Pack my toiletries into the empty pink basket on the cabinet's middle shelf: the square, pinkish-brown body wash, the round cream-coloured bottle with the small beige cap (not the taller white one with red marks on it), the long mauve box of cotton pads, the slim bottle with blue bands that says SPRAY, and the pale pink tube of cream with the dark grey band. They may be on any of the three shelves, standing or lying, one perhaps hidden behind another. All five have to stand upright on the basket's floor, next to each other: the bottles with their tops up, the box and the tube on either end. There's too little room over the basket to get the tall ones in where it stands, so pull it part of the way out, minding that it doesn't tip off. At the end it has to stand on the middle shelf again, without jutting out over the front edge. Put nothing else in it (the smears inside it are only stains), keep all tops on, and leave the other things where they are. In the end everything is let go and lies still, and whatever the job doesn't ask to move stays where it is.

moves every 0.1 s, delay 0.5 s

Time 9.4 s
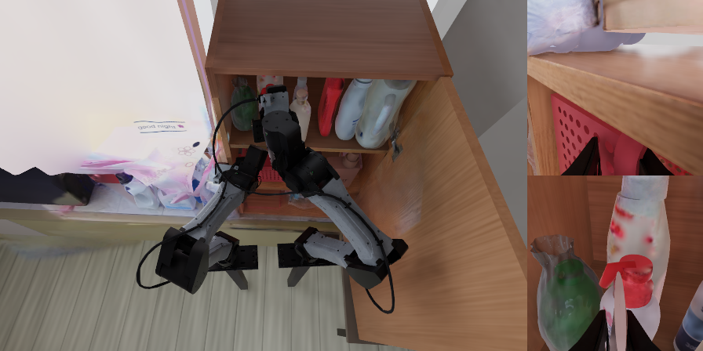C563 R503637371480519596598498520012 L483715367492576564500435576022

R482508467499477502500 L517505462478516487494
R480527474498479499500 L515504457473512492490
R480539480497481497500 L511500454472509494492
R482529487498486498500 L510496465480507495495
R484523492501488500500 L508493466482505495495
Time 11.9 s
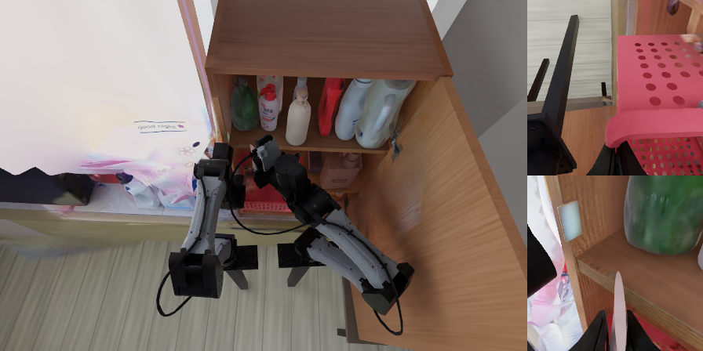C563 R493671356442528577579498561012 L484713336527596509503490600004

R497486500504499505500 L505497489495500497500
R498489500503499504500 L504498494497500498500
R499493500502499502500 L502499498
R499497500
L501499502
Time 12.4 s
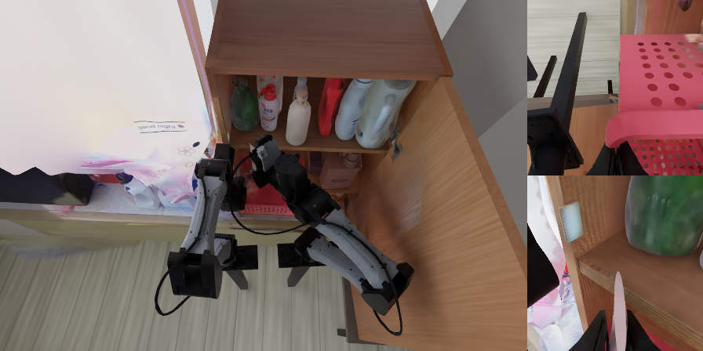C563 R492670356441526577579498561012 L485713332529596503504496600004

L500499503
L500500503
L500500503
L500500503
L500500503
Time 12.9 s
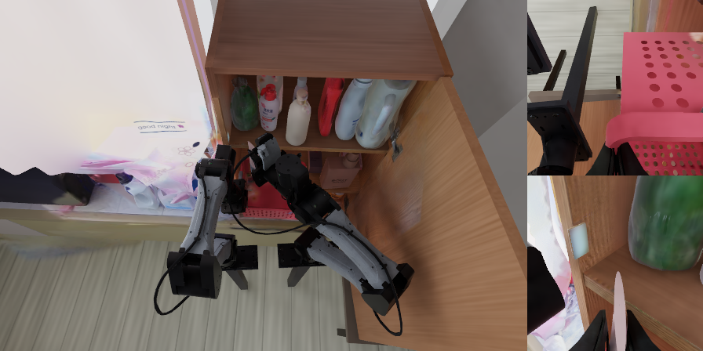C563 R492668356440522577578499562012 L486713330530595500504499600004

L500500503
L500500503
R501515498500498502500 L500499504
R502529497501496505500 L500498504
R502530496500496505500 L500499504
R500533498500495503500 L500498504
R497529501502495504500 L500498505
R497525502502496504500 L500498505
R497531505501496502500 L500498505
R497528508502497502500 L500499504
R497534512503497502500 L500499504
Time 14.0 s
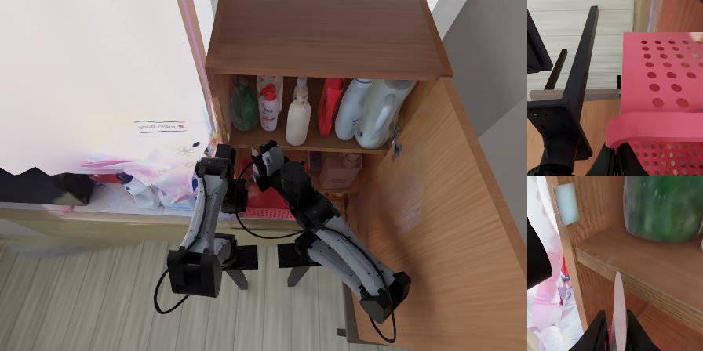C563 R494676356438521576577501563012 L486712330530595499504500600004

R496536512503496501500 L500499504
R494527510503495500500 L500499504
R492520509504494500500 L500499504
R490513507505493501500 L500499504
R491514507505494501500 L500499504
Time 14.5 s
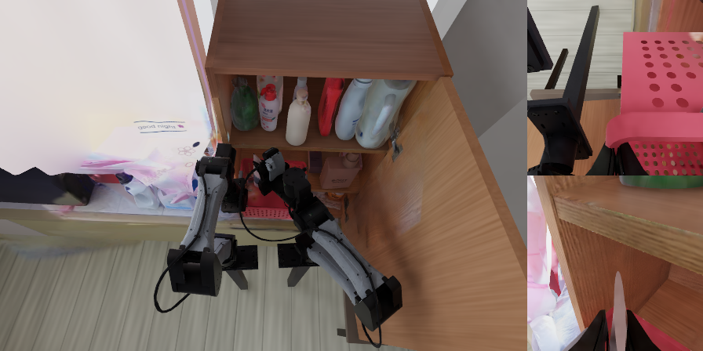C563 R495690359437520575577503564012 L486712330530595498504501600004

R493512504503495501500 L500499504
R494508503502496501500 L500499504
R495506504502496501500 L500500504
R495507504501497501500 L500500503
R496510504 L500500503
